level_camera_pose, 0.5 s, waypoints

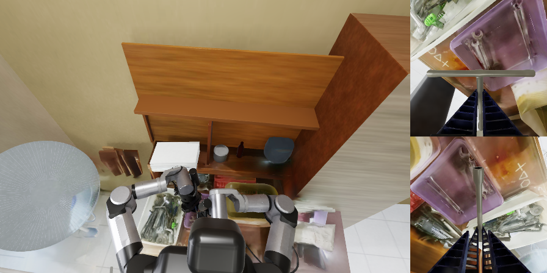R 2 1072 348, -17 97 15, -65 1 -76, 30. L -33 1110 374, 16 98 -14, 65 0 76, 9. Camera 1303, 1 78 62, 100 -2 0
R500768337483597515435501424030 L492778344516598486565500576009

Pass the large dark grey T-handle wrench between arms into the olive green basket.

R499778338483597515435501424030 L492778344516598486565500576000
